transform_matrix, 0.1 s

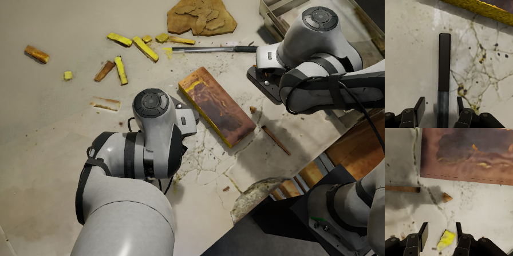R 390 -366 121, 3 3 -100, 100 8 4, 44. L 451 -14 88, 0 -1 -100, -95 -32 0, 50. Camera 233 58 943, 24 -19 -95, -61 -79 0
right matrix: -0.085 0.996 0.033 0.390 0.996 0.084 0.033 -0.366 0.031 0.036 -0.999 0.121; gripper: 0.044
left matrix: 0.322 -0.947 0.002 0.451 -0.947 -0.322 -0.013 -0.014 0.013 0.002 -1.000 0.088; gripper: 0.050

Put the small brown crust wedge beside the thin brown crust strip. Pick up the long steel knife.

right matrix: -0.161 0.987 0.019 0.400 0.987 0.160 0.019 -0.367 0.016 0.022 -1.000 0.110
left matrix: 0.288 -0.958 -0.003 0.456 -0.958 -0.288 0.004 -0.020 -0.005 0.002 -1.000 0.087
